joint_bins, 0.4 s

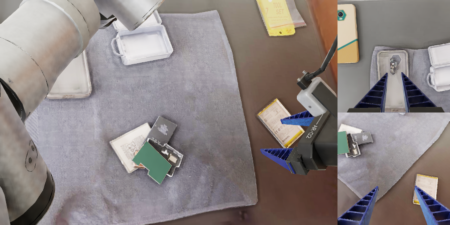R joints 2 -44 3 -122 -52 74 -111, 320 -254 82, 37 33 -87, 67 -74 0, 74. L joints -67 18 -49 -48 39 67 46, 546 77 61, 39 1 -92, 1 -100 0, 30. Camera 141 201 711, 32 -37 -87, -17 -93 33

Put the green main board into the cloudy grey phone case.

128 128 128 128 128 128 128 183 153 146 110 48 110 149 110 118
